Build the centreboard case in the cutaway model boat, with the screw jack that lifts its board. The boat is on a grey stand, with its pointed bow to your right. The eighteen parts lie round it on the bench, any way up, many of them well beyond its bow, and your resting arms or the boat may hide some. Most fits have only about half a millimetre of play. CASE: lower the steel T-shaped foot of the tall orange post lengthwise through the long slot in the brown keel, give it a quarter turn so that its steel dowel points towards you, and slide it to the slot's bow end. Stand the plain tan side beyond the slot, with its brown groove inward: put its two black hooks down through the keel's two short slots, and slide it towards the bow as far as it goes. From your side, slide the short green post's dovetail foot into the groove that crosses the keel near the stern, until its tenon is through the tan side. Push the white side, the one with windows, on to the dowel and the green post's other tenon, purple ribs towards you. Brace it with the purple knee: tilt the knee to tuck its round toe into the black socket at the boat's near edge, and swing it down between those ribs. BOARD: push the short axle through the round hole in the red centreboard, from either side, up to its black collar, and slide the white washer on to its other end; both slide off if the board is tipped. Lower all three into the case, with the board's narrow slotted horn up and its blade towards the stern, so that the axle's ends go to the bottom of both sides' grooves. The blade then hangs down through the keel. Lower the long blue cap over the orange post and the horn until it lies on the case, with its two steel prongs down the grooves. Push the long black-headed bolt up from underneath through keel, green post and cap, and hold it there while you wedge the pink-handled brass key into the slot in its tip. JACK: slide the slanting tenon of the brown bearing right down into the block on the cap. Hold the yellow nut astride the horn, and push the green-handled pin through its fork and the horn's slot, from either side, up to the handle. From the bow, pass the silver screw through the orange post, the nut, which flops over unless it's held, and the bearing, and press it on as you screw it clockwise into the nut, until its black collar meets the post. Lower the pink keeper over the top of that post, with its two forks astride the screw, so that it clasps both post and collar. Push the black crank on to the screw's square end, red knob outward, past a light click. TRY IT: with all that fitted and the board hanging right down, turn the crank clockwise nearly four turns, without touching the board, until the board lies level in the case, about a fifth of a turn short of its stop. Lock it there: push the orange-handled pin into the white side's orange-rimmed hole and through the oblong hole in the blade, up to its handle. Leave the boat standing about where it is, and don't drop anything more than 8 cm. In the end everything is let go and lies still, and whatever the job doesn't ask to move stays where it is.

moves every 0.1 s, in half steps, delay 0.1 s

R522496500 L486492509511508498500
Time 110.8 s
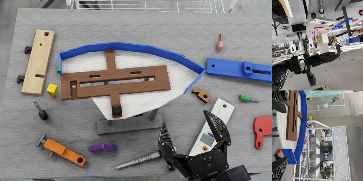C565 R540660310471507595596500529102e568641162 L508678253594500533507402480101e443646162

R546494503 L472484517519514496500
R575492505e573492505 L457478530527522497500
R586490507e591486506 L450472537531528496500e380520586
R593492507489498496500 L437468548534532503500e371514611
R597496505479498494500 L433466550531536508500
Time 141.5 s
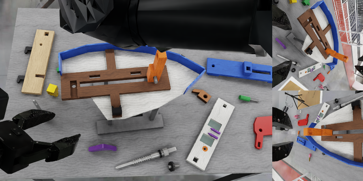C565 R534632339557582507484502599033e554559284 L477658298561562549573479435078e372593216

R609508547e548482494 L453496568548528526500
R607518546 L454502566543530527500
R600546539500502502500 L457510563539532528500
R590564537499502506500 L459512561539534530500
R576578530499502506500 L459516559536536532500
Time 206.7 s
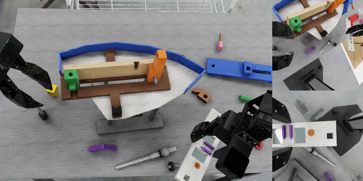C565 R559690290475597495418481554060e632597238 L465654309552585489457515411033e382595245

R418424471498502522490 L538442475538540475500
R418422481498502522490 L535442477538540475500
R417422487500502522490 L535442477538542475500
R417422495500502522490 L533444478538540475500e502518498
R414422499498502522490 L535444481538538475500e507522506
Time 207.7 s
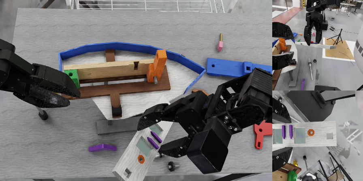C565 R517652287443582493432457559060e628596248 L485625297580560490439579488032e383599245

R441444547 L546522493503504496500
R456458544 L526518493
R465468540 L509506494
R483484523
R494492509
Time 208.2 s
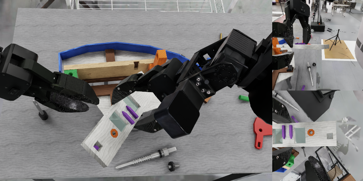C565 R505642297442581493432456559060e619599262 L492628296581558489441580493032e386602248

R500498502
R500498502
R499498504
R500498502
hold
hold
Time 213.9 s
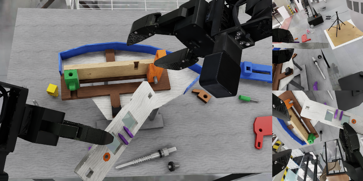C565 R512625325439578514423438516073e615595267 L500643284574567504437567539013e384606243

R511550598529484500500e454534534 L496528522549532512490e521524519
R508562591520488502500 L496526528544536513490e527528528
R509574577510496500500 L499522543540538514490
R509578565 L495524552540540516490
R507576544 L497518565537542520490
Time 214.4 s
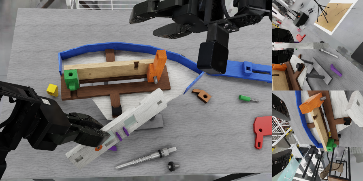C565 R514638348437574523423436493073e605601274 L498651290568573509452534581013e389609249

R506570532 L496518571534542523490
R503540515 L498514581529540526490e540448563
R502516502 L493518582524540531490e534416562
L490526578517528526490
L488536569509516518490
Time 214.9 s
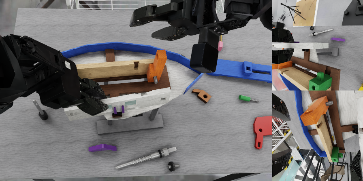C565 R514649353437574523423437494073e600604277 L497655308554584507482504598013e400602263

L490536549502506511490
L492528537
L498516518
L499508506
hold
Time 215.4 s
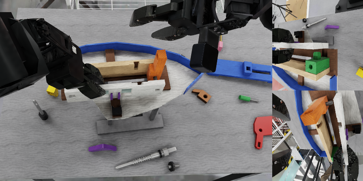C565 R514649353437574523423437494073e600604277 L495661318549587506486501599013e403598267

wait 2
L502502500502500498490
L502504500
L499504504
L498502510
L496506509
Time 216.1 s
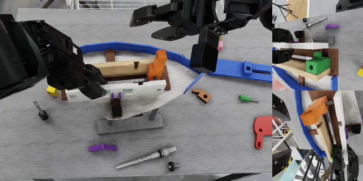C565 R514649353437574523423437494073e600604277 L495661318550587507486500599013e403598267

L499510504
L499508504
L498506508
L498504510
L498502510
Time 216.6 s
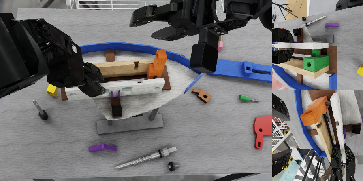C565 R514649353437574523423437494073e600604277 L495663320550587507486500599013e403598267

L498502510
L498502510
L499500506
hold
hold
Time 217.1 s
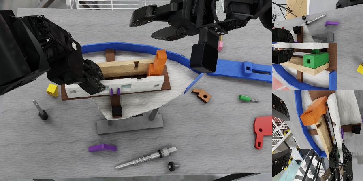C565 R514649353437574523423437494073e600604277 L495663322550587507486500599013e404598268

hold
L498502508
L500502512
L497502514
L497502514
L498502510
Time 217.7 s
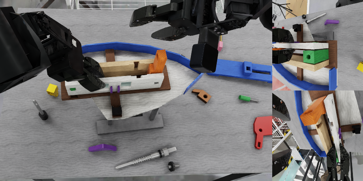C565 R514649353437574523423437494073e600604277 L494663324550587507486500599013e404598268

L499502504
hold
hold
L500502502502500500514
L500502502502500500510
L500502500502500500508
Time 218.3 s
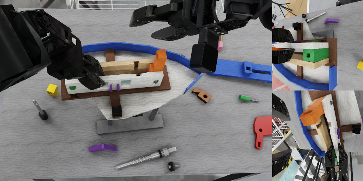C565 R514649353437574523423437494073e600604277 L494663325550587507486499599016e404597268

hold
L499502496
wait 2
L495494497
L491488496
L486476497
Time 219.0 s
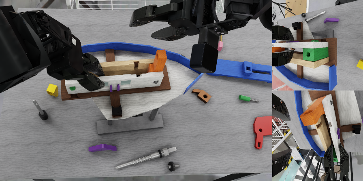C565 R514649353437574523423437494073e600604277 L494662325549587508486499599021e404597268

L484468497
L484466499
L484468497
L491480496
L496492497
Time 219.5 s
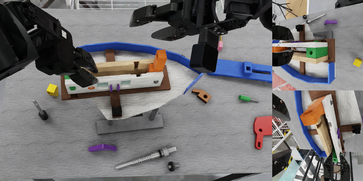C565 R514649353437574523423437494073e600604277 L490656324549587508486498599021e401594267

hold
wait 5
L497484487498502500500
L493468474
L486468456500506502509
L481478441500508502509
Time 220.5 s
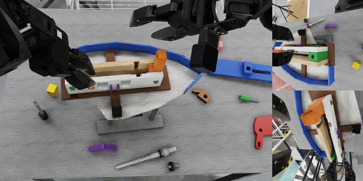C565 R514649353437574523423437494073e600604277 L489652320549587506488500599022e399592265

L487488452500506502507
L490514461
L487538454502502500500
L483552445498504502500
L493532466
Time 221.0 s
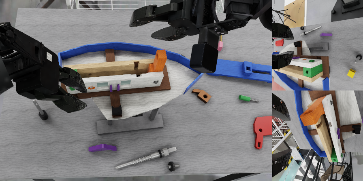C565 R514649353437574523423437494073e600604277 L485654307548587504492500600029e393593259

L495540476
L493556476
L489574465498502502500
L495548476
L496550481
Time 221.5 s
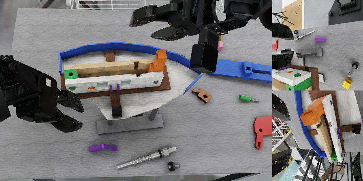C565 R514649353437574523423437494073e600604277 L483666300548588503493501600029e389598254

L497560485
L493578474500500502500
L495550483
L495550485e499508496
L496562491500502502500e501514496
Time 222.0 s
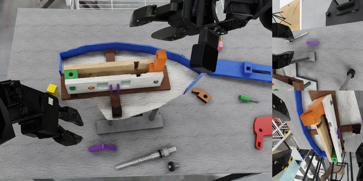C565 R514649353437574523423437494073e600604277 L482679297548588503494500600029e388603251

L491578484
L498550487
L502544490
L507544497
L504548491
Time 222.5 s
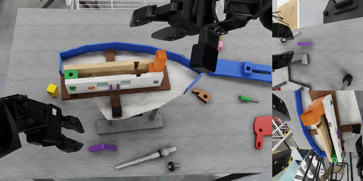C565 R514649353437574523423437494073e600604277 L482692295547588503494500600029e388606250

L504538493
L503526496
L506522499
L508520502
L507520497
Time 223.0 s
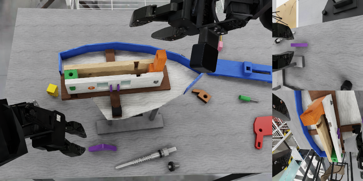C565 R514649353437574523423437494073e600604277 L483699294547588503494500600029e390610250

L507518497
L506518499
L506516499
L504514499
L504510499
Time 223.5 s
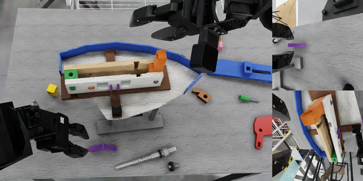C565 R514649353437574523423437494073e600604277 L484703294547588502494500600029e391612251

L502506500
hold
hold
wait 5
L506514499
L514530501
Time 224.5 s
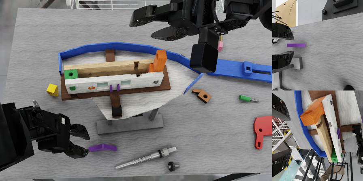C565 R514649353437574523423437494073e600604277 L485704294547588503494500600029e392613251

L519540498
L519542498
L515532499
L511524498
L506512501
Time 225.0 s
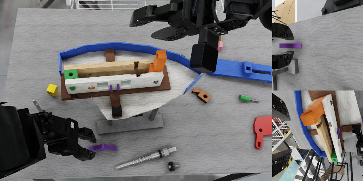C565 R514649353437574523423437494073e600604277 L489713294547588502494500600029e396617253

L502504498
L500500500502498500471
L500500502502500500471
L500498498500500500479
L500498500500500500490
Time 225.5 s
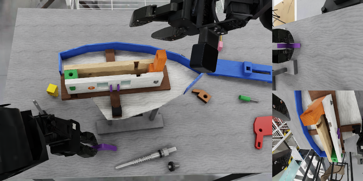C565 R514649353437574523423437494073e600604277 L489714294546589503494499600011e397618253

L500498500500500500490
L500498500500500500490
L500488500
L500476500
L499458504
L499448506
L501446506
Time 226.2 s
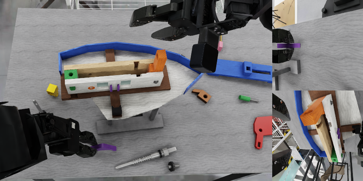C565 R514649353437574523423437494073e600604277 L489709294546589503494500600011e396617253

L501446504
L501466504
L501486504
hold
hold
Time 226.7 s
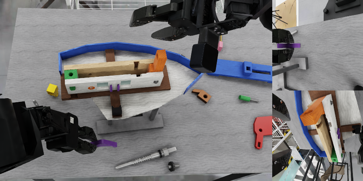C565 R514649353437574523423437494073e601603276 L489701294546589503494499600011e395613254

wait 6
R513482497510496502500 L500478500
R524466493518494502500 L502456500
R542444486530492502460 L505426503
R544432476538490504460 L505412503
R553426462548488504465 L509394508
R554422448556484503483 L511384506
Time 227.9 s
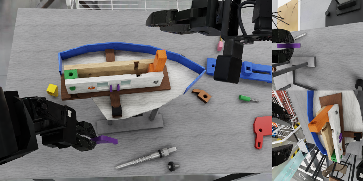C565 R523637350433565536426439473042e613601265 L490686294546589502494500600011e394608256

R551428431558484504493 L513378509502498498490
R543436421558484504500 L514378509500496498490
R529458408559482502500 L516388509493474503490
R518472404557482501500 L516398511484454507490e548442555
R502494431531488500500 L514434501485470501490e526434534
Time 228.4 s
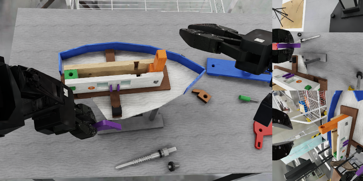C565 R536619334425536555434462435030e634589232 L492659294544590504483504599011e398599263

R494510431529490500500 L505438507482456507490e516400524
R495500454524492501500 L502466509489470506490
R494512427530490502500e495452466 L499468506484462509490e513428509
R481510412544488505500e496468479 L503458505478448510490
R465540383540486504500 L502454509475442511490
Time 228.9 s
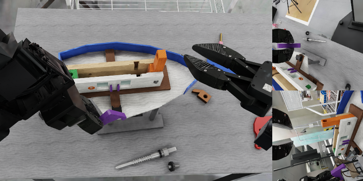C565 R535618318420517557441485421030e636575218 L495646294540592505452516586011e402582267

R454550395518494504500 L501464506475442511490
R449556410502498502500 L503468505475442511490
R437554420 L501472504475442511490
R433558429 L504472503475442511490
R429550457 L504476499475444511490
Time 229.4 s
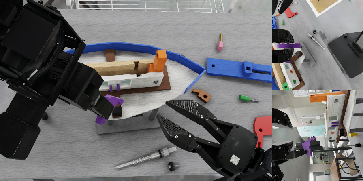C565 R522631295417508555444496417030e636582220 L497636295530595502414526543011e404567266

R428540481 L506480499475444511490e506490501
R440520506 L504484499475444511490e505496503
R451506521 L509486496476446509490
R476498520 L509488498478444510490
R494496509 L507490497475444511490
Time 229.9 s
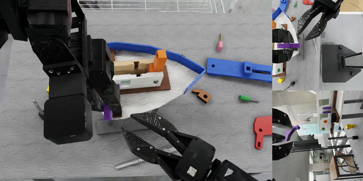C565 R507639293417509555445494417030e634600227 L499630295523597493403522487011e406563266

R501500504 L505494497475444511490
L506496499475444511490e516496509
L507498497476444509490e518502512
L511500496476444507490
L513506498478450508490
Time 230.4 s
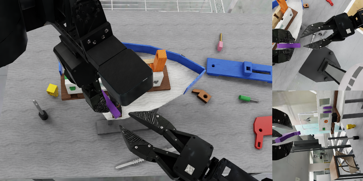C565 R506639293417509555445495417030e634601228 L500629295521596482423505436011e410560268

L514508501480456508490
L518524502487470505490
L522540502495486503490
L513530498498494502490
L502514498e503516507
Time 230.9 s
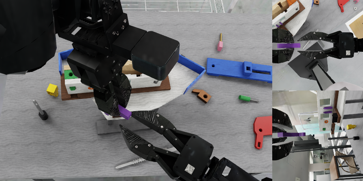C565 R506638293417509555445495417030e634601228 L504634295523595477444494418011e416560271

Le499512504
hold
hold
hold
R490502510502500502500
R480506518
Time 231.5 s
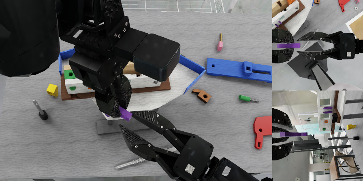C565 R506638294417508555445495417030e634601228 L505635295523595477444493417011e416562272

R485504513502498500500
R487502512
R485502511
R485500511
R488500510
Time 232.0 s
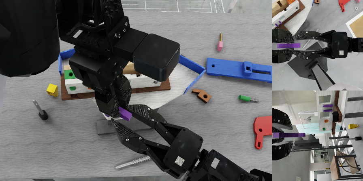C565 R502639297416507554446495416030e632607231 L505635295523595477444493417011e416562272

R491500506
R491500506
R488502508
R488500508
R495500505
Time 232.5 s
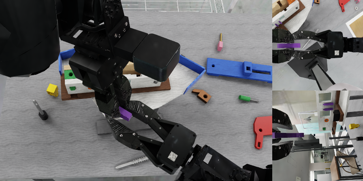C565 R499640299416507554446495416030e630610233 L505635295523595477444493417011e416562272

hold
R500500500500500500470
R500500498500500502470
R500500498500500502479
R500500500500500500489
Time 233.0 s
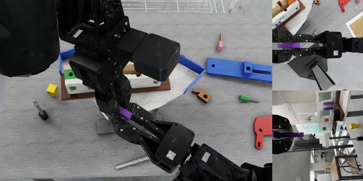C565 R498640300416507554446495416012e630611234 L505635295523595477444493417011e416562272

R500500500500500500489
R500500500500500500489
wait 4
L500500498498500500514
L500500498498500500514
L500500500500500500512
L502500502502500500506
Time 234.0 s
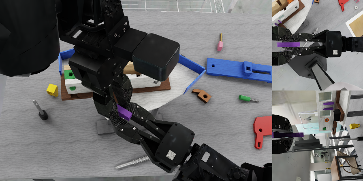C565 R498640300416507554446495416012e630611234 L504635295523594476444492417020e416562272

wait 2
L501498504
L501498504
L499490506
L496482507
L495466513
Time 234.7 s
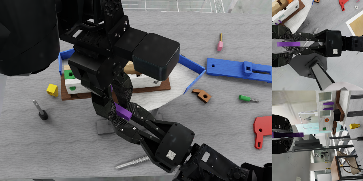C565 R498640300416507554446495416012e630611234 L504634295522594476444492417024e416561272

L492456517
L492454517
L492456517
L498472512
L500488508
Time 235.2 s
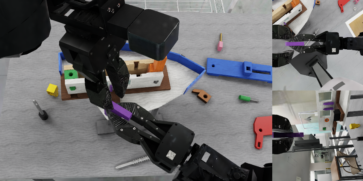C565 R498640300416507554446495416012e630611234 L502625297522594476444492417024e416558270

L501498504
L501498504
L501498504
L501498504
L501498504
L501498504
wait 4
L473502503500496492500
L444506503499492485500
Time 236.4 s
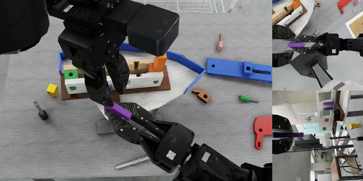C565 R498640300416507554446495416012e630611234 L501624298523594477445493417024e413558268

L422526504500474482500
L414544503500462480500
R504490503494506507490 L416570499499454484500
R505480507489514514490 L425588497498448487500e417572428
R506474511480520518490 L439602490495452493500e438572443
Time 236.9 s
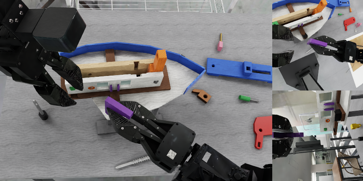C565 R499638301418505557443491418012e630611234 L482634302544589490473503404024e391569254

R503472515473524521490 L451606492495454495500
R501478525463526519490 L461610492495458497500
R498486532456526516490 L463614490494462501500
R493498535461522502490 L472614488493466503500
R489510533464516495490 L476612487493470503500
